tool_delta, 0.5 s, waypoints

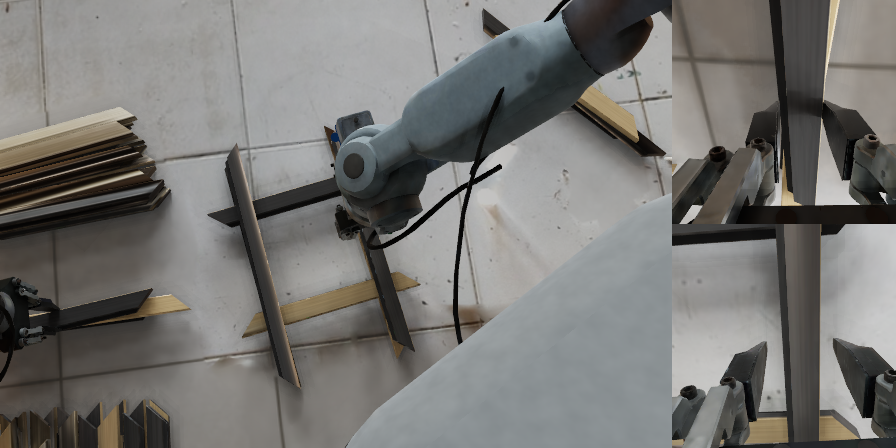R 45 1146 269, 0 100 0, 96 0 29, 46. L -384 1146 142, 25 97 5, -20 0 98, 26. Camera 1188, 0 97 24, 100 0 0

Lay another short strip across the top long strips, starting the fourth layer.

R500499462500500500501 L487501456500500500474
